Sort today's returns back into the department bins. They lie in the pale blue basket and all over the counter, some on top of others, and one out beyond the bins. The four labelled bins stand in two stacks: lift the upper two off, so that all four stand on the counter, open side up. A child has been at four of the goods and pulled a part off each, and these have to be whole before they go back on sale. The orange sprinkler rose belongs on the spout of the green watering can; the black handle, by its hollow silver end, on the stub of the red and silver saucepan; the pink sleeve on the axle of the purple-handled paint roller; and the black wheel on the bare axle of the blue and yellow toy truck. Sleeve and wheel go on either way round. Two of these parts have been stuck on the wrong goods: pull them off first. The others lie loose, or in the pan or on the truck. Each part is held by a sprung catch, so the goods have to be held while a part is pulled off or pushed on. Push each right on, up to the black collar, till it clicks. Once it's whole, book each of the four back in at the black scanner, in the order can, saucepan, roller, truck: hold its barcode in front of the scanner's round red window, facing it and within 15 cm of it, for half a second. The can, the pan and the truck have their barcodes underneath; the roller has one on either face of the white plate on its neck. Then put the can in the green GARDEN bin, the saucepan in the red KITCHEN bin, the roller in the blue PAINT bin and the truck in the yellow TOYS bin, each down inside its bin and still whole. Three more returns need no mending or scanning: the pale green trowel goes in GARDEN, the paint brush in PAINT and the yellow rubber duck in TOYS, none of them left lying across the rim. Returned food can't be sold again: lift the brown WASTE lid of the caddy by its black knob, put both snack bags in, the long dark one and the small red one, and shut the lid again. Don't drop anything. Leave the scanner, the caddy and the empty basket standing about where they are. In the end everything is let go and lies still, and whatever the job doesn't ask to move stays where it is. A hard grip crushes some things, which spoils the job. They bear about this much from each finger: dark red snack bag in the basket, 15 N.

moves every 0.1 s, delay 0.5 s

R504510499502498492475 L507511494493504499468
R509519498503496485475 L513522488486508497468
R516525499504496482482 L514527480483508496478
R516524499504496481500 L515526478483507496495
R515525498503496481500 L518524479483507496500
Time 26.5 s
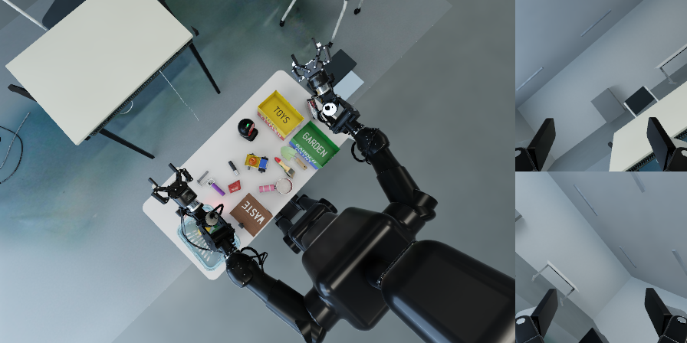C584 R538655387444458571571431515087e610666292 L407660268440467573455438435087e485669174

R516523498504496481500 L518524478482507496500
R516524497504496481500 L519523478482507496500
R516523497503496482500 L520522477482506496500
R515523496503496482500 L521521477482506495500
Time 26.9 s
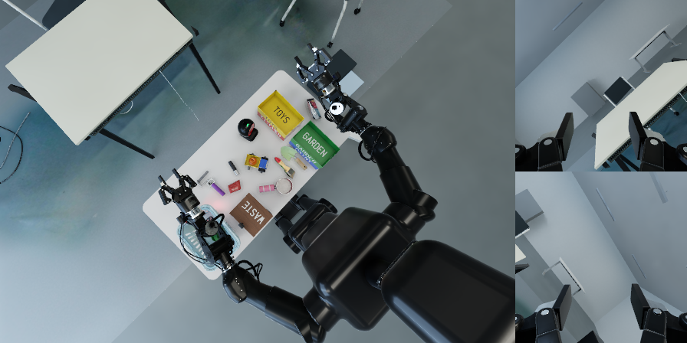C584 R541663386432467566555418515063e617665293 L412668264447484583446430453056e482670160

R516522497503496481500 L522521477483506495500
R511513498502498488500 L512512485490503498500
R511511499502498489500 L513512485490503498500
R511519495502496485500 L520518481485504495500
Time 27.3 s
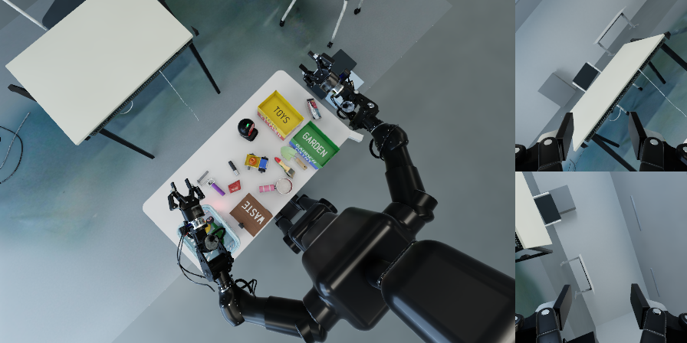C584 R546673384421484560530405513063e626662294 L420678257455510589438425477056e480665146

R510513498502498489500 L514512485489503497500
R509510498502498490500 L513509486490503498500
R510517496503497486500 L520516482486504496500
R509512498502498489500 L515511486490503497500
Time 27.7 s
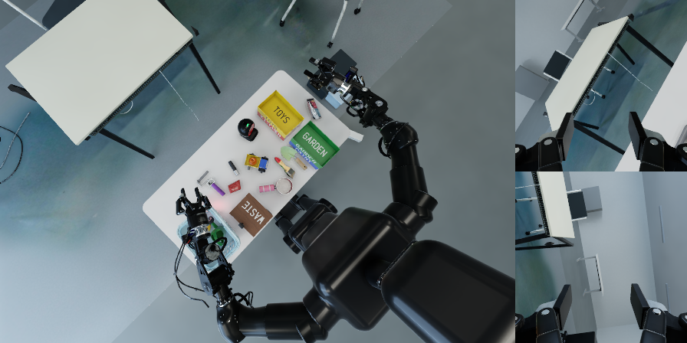C584 R551680383417499555508401511063e631659295 L428685250463530588432426496056e479660138

R509511498502498489500 L515509485490503497500
R510516496503496485500 L521516481486504496500
R509512498502497489500 L516510486489504497500
R509510498502498489500 L515509486490503497500
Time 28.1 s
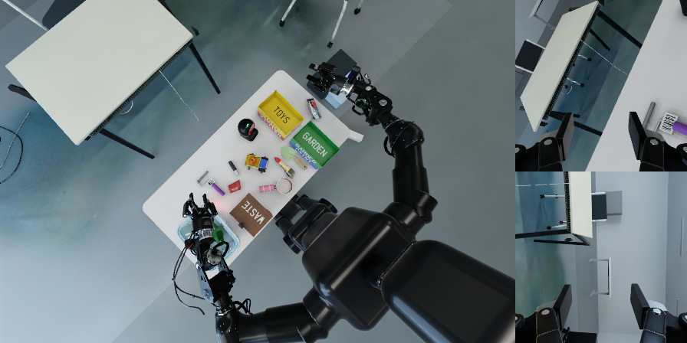C584 R555687381416513552490401509063e634656295 L435692244469548582428432513056e479655134

R511516497502497486500 L519514481487503496500
R509511497502497489500 L517511484489503497500e498483500
R509512498502498489500 L516510485489504498500e498481501
R511516497503497486500 L518510482487504498500
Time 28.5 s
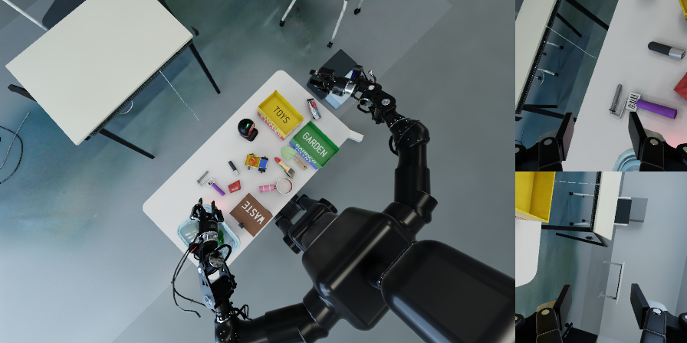C584 R559694380417527549472404505063e636653295 L443698237477563574426439528056e479651132

R509512497502497489500 L515508486490503497500
R509511497502497489500 L516509486490503497500
R510517496503497486500 L520514480487503496500e498484507
R508513498502498489500 L518511485489503497500e498481507
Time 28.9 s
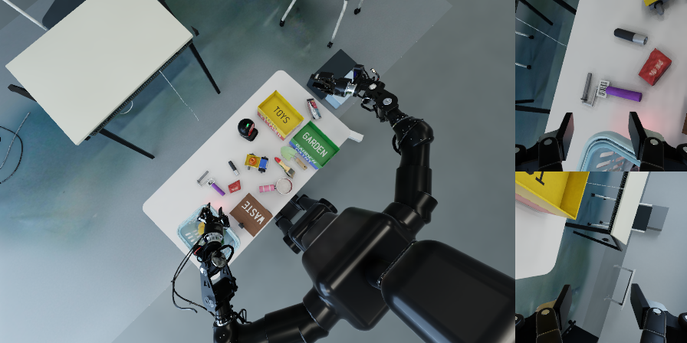C584 R563700378421540547456410501063e637651295 L450704231484575564424450541056e478646131

R508512497502497489500 L514506486490503499500
R511516496503496486500 L519509482487504497500
R508513497502497489500 L517508485489504497500e499476514
R507513497502497489500 L514504490491504499500
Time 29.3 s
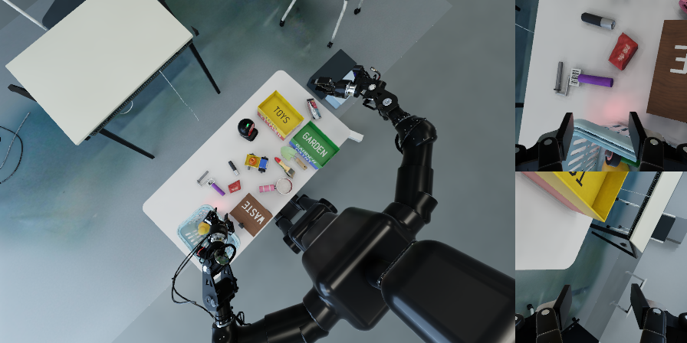C584 R567707377428553545440420496063e638649295 L457710223491586550423462552056e478642133

R509517496502496486500 L520510484488504497500
R506515496502497489500 L518509486489504498500
R505515496502497489500 L515507487490505499500
R508519495502496486500 L520512480487504497500
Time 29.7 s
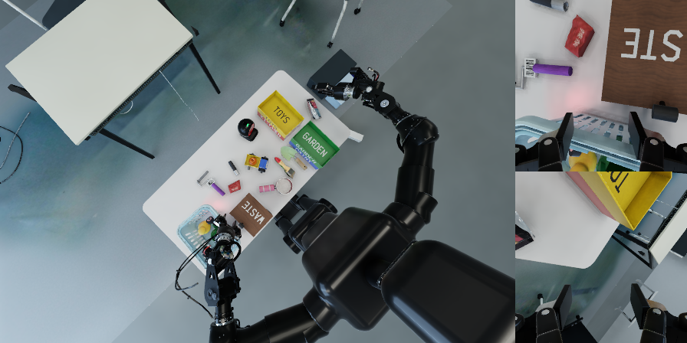C584 R572713375436563543427432491063e638647296 L465716215498594534424477560056e477634137

R505515495502496489500 L517509484489504497500
R504518495502496488500 L507502496496503499500
R508525494503495484500 L500499502
R507530492503494483500 Le503489509
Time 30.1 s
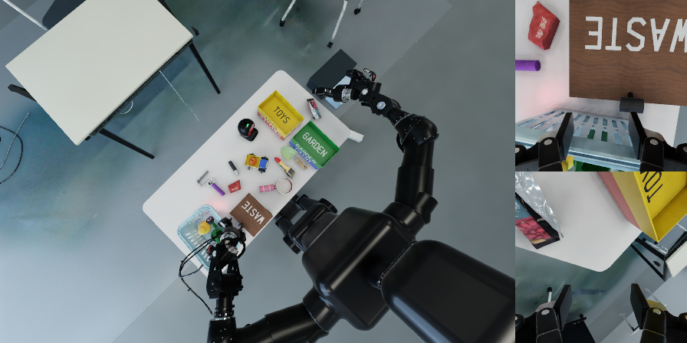C584 R576719374446572543417446487063e636647296 L472721208502598518426489566056e477627144

R505528491503495484500 Le504487511
R501519493502497490500 L498497503
R499516494501497493500 L499498502
R501516496502497492500
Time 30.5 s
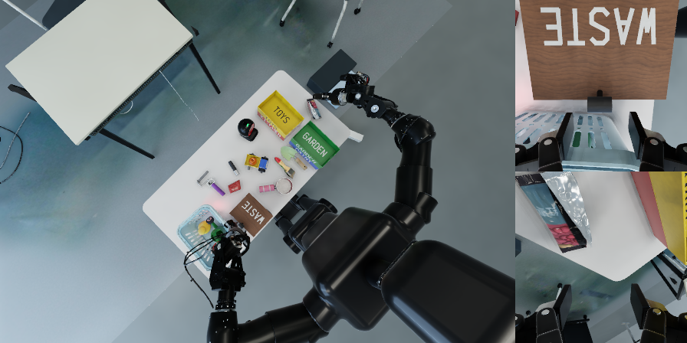C584 R580727373459580543409464481063e634647297 L477724203506600507429500570056e477622150

R501516495502498492500 Le505487512
R500512495501499495500 Le506484514
R500510496500498496500 L498497503
R501509497500498496500
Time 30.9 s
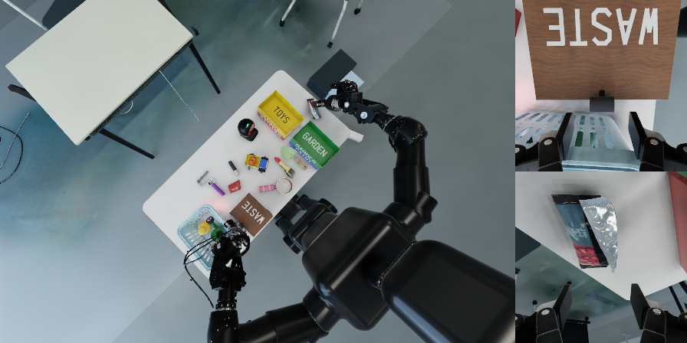C584 R583736370472585544405483474063e630650297 L477724204506600507429499570056e478619153

R500509497500499497500
R501509497501499497500 Le506489512
R502509497501499496500 Le507488514
R501509496500499496500 L498498502
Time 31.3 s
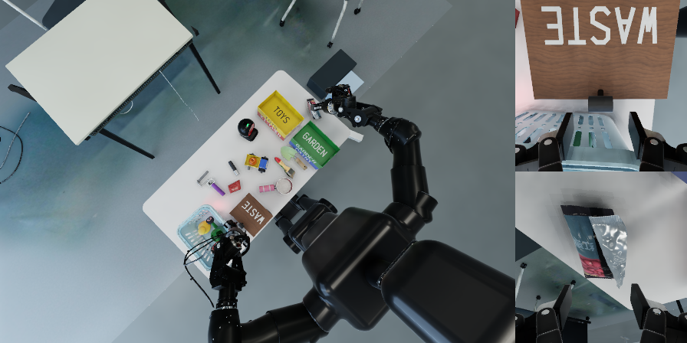C584 R583741369479586546404492472063e627652297 L477724203506600507429499570056e479617155

R499506497
R500504499
R501502500
R501502499
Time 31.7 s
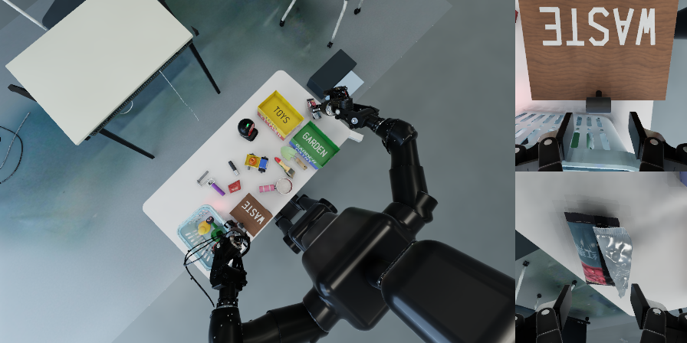C584 R584744368482587547405496470063e625653297 L477724203507600507428500570056e480615157

R500502499
R500501499
hold
hold
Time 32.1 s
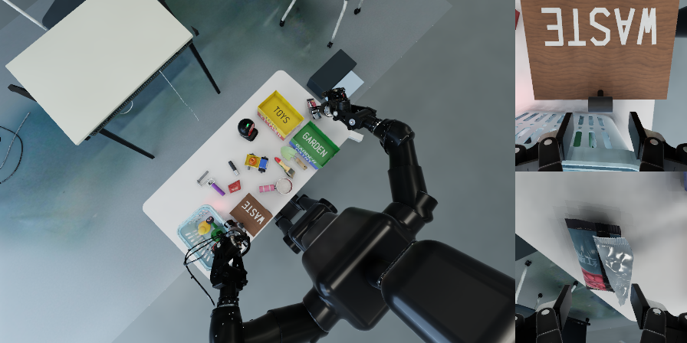C584 R583746368484587547405499470063e624654297 L477724203506600507429500570056e481614158

hold
hold
R501503499 L500503500
R501505499 L500506500
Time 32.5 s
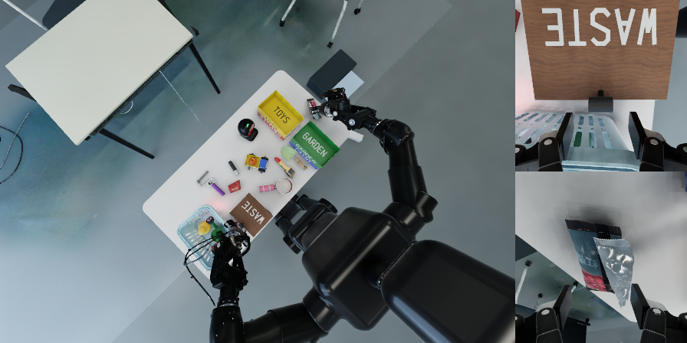C584 R583746368484587546405499470063e624654297 L477724203506600507429499570056e481613158

R501507498499499499500 L501508499
R500506499 L502509499e501500511
R500506499498499500500 L502509500e502500512
R500506498 L500507500
R500504499 L500507501
R500503499 L501508499
L502508499
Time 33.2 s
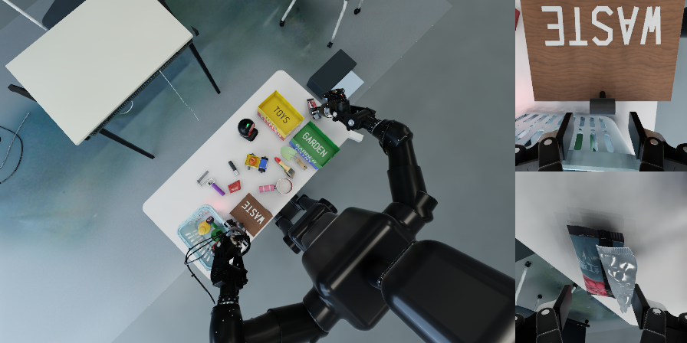C584 R584748367485588546405499469063e623655297 L477726204506600507428499570056e481614160

R500501500 L502509499
R499501500 L502509500e501502510
R499502499 L502508500e502501511
R500502499499499499500 L501505500
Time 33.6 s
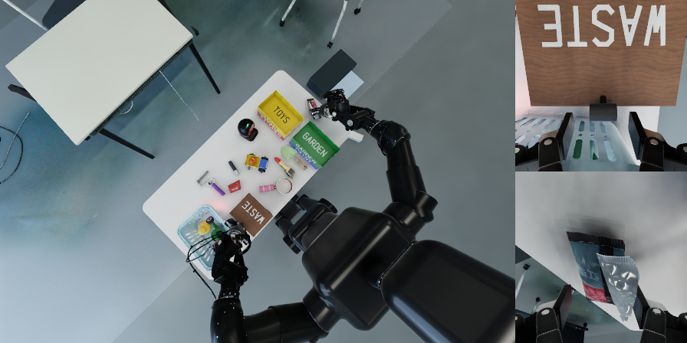C584 R584749367484588544405499468063e622656296 L477728204506600507429499570056e481615163

R501503499 L500504500
R499502500 L500504499
R499502499499500500500 L501504498
R500503499 L501504498
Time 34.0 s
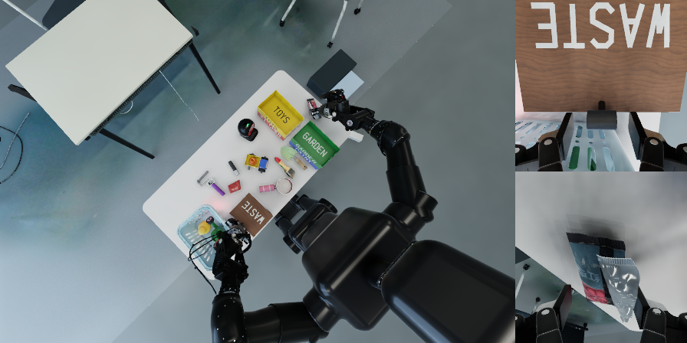C584 R584750367484588544405499468063e622657296 L477732204506600507428499570056e481616165

R500503499499499500500 L501504498
R500504498 L501504499
R501504499499500500500 L501504499e502500507
R501503499499500500500 L501504499e502500508
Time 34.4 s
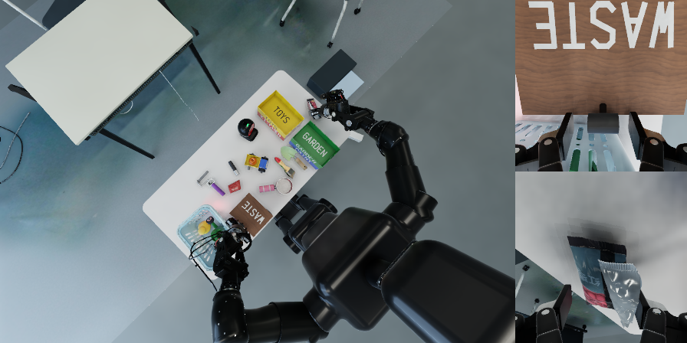C584 R584751367485589543405499468063e621657296 L477733204506600507429499570056e481617167

R501503499499499499500 L500503500
R501503498 L500503500
R500503498499500500500 L500504499
R500503499 L501504499
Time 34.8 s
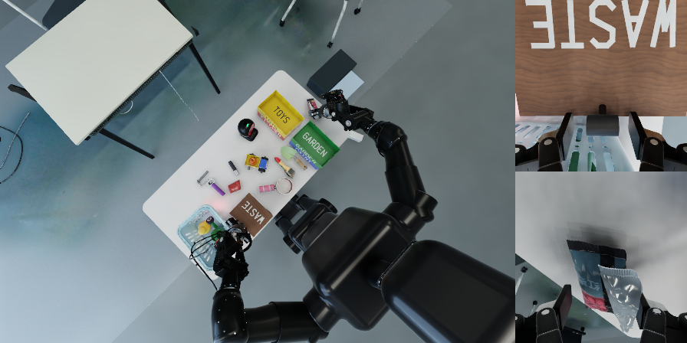C584 R585752366484589542406499467063e621658296 L477734204506600507428499570056e481617167

R500504499498500500500 L501504499
R500504498 L501504499
R500503499 L501504499
R500502499 L501504500
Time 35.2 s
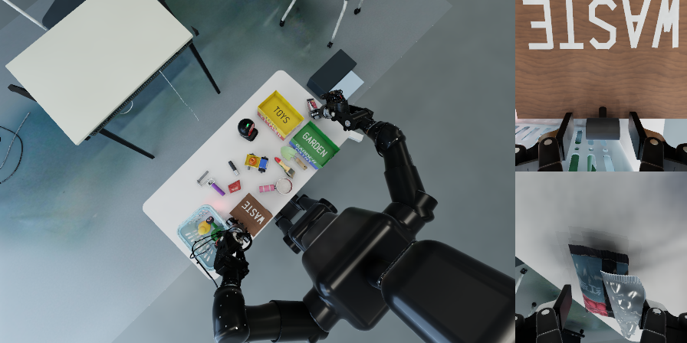C584 R585753366485590541406499466063e620659296 L477735204506600507429499570056e481617169

L501504500
L500500500
hold
hold
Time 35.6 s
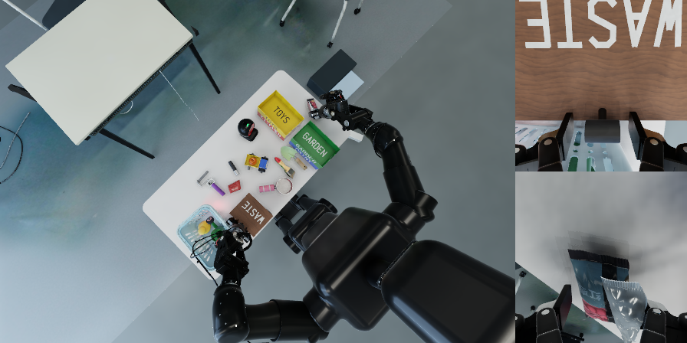C584 R585754365485591539406499466063e619660295 L477737204506600507429499570056e481618169

L500498499
L500498499
L500498499
hold
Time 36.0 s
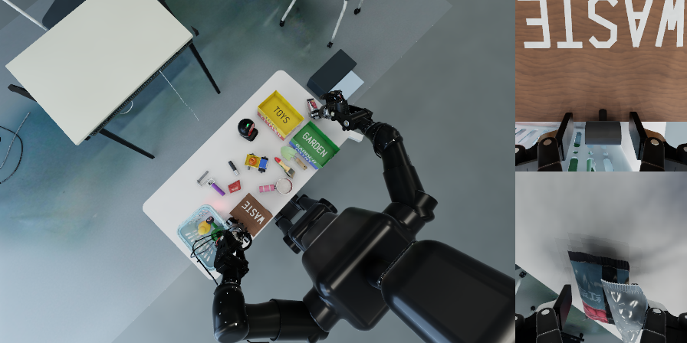C584 R585755365485591539406499466063e618660295 L477737204506600507429499570057e481619170

hold
L501500498
L501500498
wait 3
R500501500 L500498499
R500502500 L501495499
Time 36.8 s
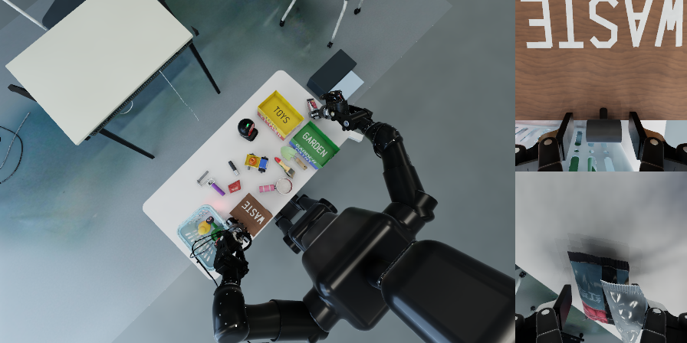C584 R585755365485591539406499466063e618660295 L477736204506600507429499570056e481618169

R500503501 L501493500
R500504501 L501493500
R500504500 L501493500
R501504499 L501493500
R501504500 L500496501
R501504501 Le503497505
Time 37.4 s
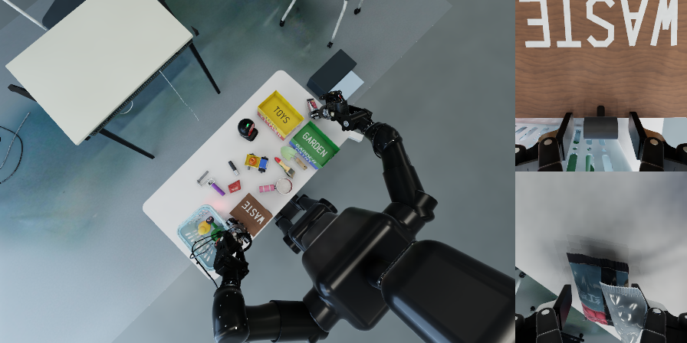C584 R585755365485591539406499466063e618660295 L477735204506600507429499570056e481617169

R500502500 Le503498506
hold
hold
hold
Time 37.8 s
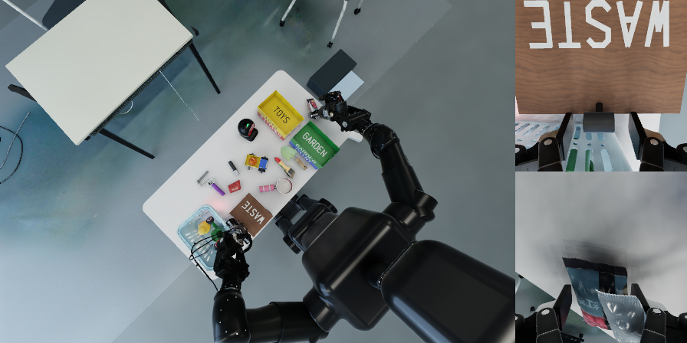C584 R585756365485591539406499466063e617662295 L478733204506600507429499570056e482615168

hold
hold
hold
hold
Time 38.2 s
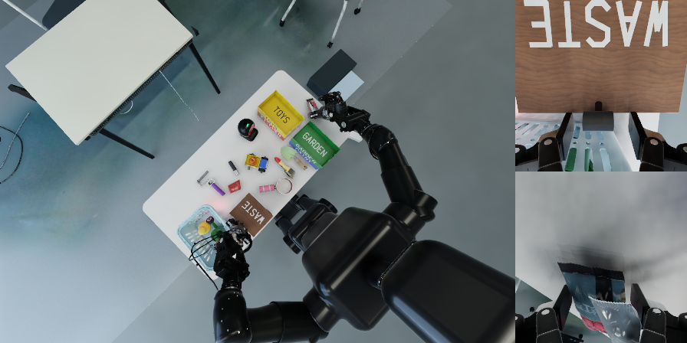C584 R585757365485591539406499466063e616663294 L478732203506600507429500570056e482614169

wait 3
R500500500500499500495 L500500500499500500495
R500500500500499500495 L500500500499500500495
R500500500500500500495 L500500499500500500495
R500500500500500500495 L500500499500500500495
R500500500500500500495 L501500499500500500495
R499500500500500500495 L501500500500500500495
R499500500500500500495 L500500500500500500495
R499500500500500500495 L500500500500500500495
